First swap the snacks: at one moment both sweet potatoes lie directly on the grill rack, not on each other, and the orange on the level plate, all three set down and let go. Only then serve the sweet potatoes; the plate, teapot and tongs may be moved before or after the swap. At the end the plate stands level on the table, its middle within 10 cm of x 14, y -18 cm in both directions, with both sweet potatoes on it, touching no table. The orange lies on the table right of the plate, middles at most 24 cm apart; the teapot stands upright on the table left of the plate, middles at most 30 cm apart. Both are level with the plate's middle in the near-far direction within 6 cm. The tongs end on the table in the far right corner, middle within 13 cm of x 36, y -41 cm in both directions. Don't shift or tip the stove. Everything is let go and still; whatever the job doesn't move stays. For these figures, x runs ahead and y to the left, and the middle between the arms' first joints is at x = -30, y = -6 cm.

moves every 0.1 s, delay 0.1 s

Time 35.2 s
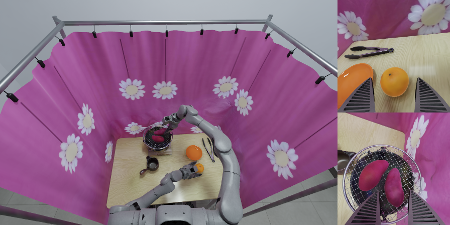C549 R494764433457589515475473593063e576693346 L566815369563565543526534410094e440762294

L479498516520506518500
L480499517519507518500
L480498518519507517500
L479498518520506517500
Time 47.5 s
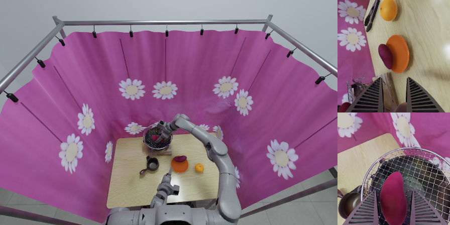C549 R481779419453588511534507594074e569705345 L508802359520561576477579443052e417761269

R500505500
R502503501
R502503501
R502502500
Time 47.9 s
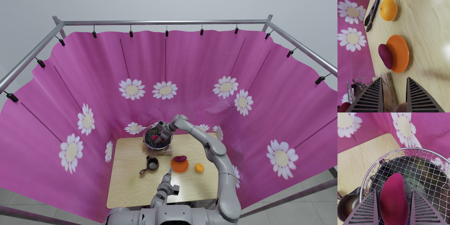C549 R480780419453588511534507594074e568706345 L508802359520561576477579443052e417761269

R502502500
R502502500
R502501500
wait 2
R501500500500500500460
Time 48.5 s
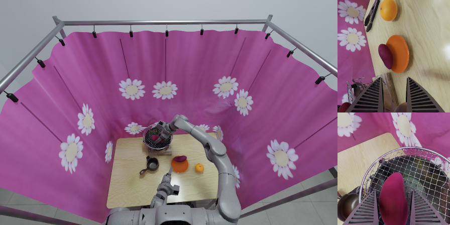C549 R481780419453588511533506594074e568706345 L508802359520561576477579443052e417761269

R500500500500500500460
R500500500500500500460
R500499500500500500460
R500499500500500500460
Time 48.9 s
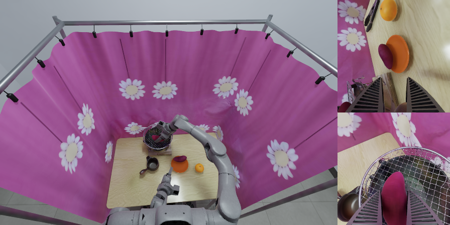C549 R481780419453588511533506594055e568706345 L508802359520561576477579443052e417761269

R500498500500500500460
R500487500
R500476500
R509464494499499500490
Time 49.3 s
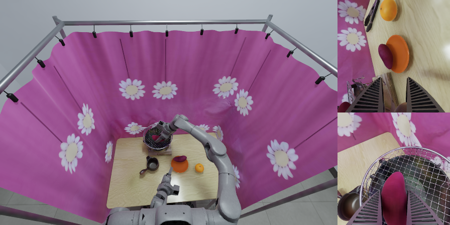C549 R481779419454588511533506594055e569705345 L508802359520561576477579443052e417761269

R519458486498498500490
R536474477497496500490
R547491470496494501490
R553507465495493501490
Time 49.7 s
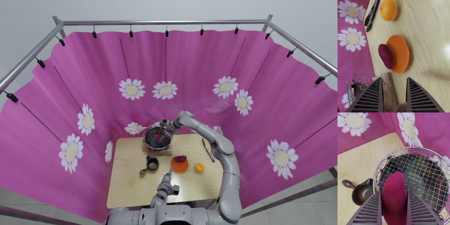C549 R491768411454589505529510595055e579699345 L508802359520561576477579443052e417761269

R552510465495493501490e553497481
R549518465496493500490e548502477
R544522465497493501490
R539533464499493501490
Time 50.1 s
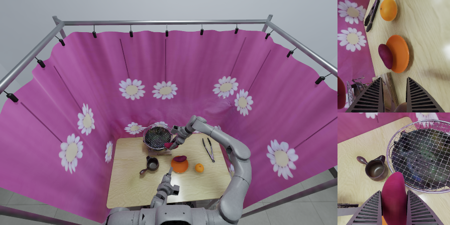C549 R513776395454589493517516597055e601701336 L508802359520561576477579443052e417761269

R536541463500494501490
R529547464501495501490
R524552466502496501490
R518555469503497502490
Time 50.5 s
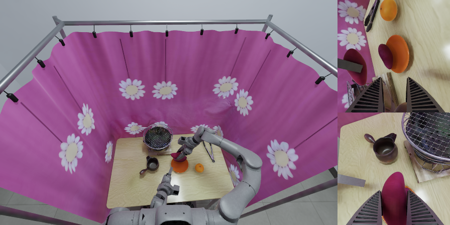C549 R525795382454589491509515598055e614708324 L508802359520561576477579443052e417761269

R514555472503498502490e516529468
R508550482e506527478
R503546488500499501490
R500533496
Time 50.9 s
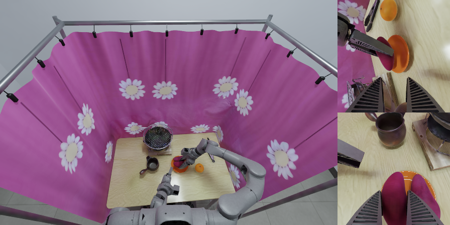C549 R529814375453588493507511599055e618716315 L508802359520561576477579443052e417761269

R498523497
R498511499
R498504500
hold
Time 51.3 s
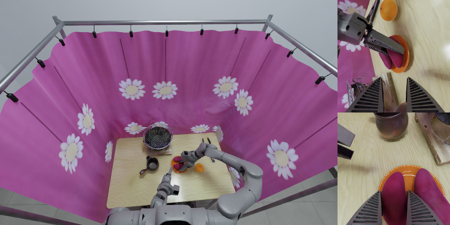C549 R529820374453588493507511599055e618720315 L508802359520561576477579443052e417761269

hold
hold
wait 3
R500499500500500500514
R500499500500500500514
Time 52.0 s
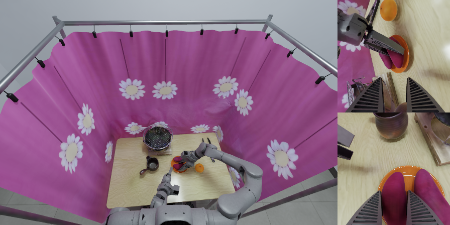C549 R529820374453588493507511599055e618719315 L508802359520561576477579443052e417761269

R505487501500500499513
R509476501
R511461506496499497500
R510452510493498494500
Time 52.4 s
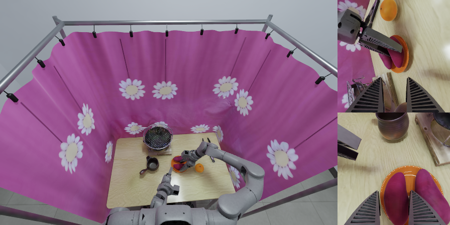C549 R531815373454589491506513599066e618717315 L508802359520561576477579443052e417761269

R499449522497499497500
R490452529503500501500
R490463523504501503500
R493472516503502503500
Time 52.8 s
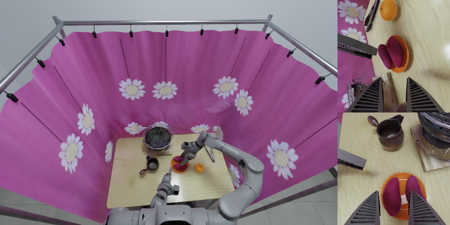C549 R530796382456589489505514599066e615710322 L508802359520561576477579443052e417761269

R497485508
R499493503
R500496500
R500496500
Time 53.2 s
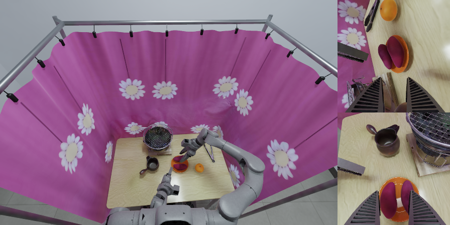C549 R529793383455589491506513599066e615709323 L508802359520561576477579443052e417761269

R499497501
R499497501
R499498501
R500498500
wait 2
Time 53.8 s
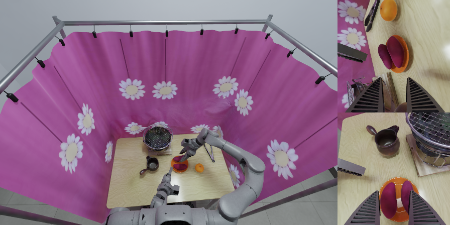C549 R529793384455589491506513599066e615709323 L508802359520561576477579443052e417761269

hold
hold
hold
hold
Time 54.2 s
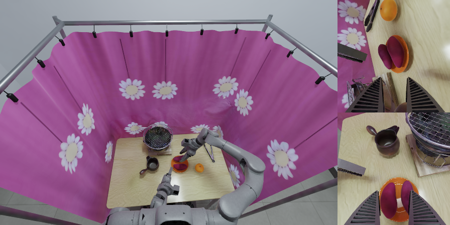C549 R529793384455589491506513599066e615709323 L508802359520561576477579443052e417761269

hold
hold
hold
hold
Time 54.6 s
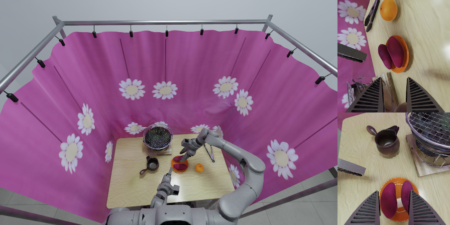C549 R529792383455589491506513599066e615709323 L508802359520561576477579443052e417761269

hold
hold
hold
hold
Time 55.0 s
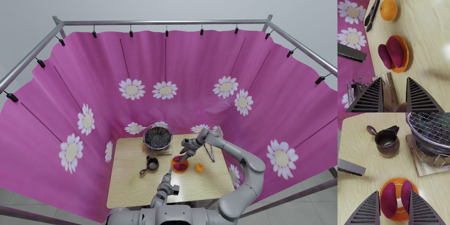C549 R529792383455589491506513599066e615709323 L508802359520561576477579443052e417761269

done
